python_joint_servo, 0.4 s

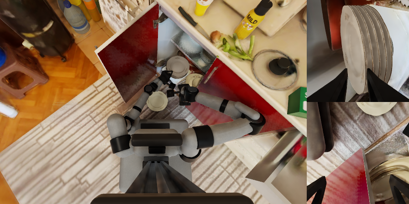R joints -73 73 -84 -139 6 54 -57, 305 -170 329, 0 0 -100, 100 4 0, 89. L joints -2 1 -28 -85 -89 -17 -15, 548 -110 201, 68 -65 -35, -26 23 -94, 27. Camera -42 13 1354, 29 1 -96, 2 -100 0
right.servo_j([-1.278, 1.267, -1.458, -2.418, 0.097, 0.945, -0.989])
right.gripper.move(0.089)
left.servo_j([-0.027, 0.018, -0.489, -1.478, -1.560, -0.299, -0.263])
left.gripper.move(0.027)

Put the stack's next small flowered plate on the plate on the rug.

right.servo_j([-1.279, 1.261, -1.453, -2.414, 0.099, 0.946, -0.994])
left.servo_j([-0.050, -0.018, -0.484, -1.428, -1.573, -0.297, -0.241])
left.gripper.move(0.028)
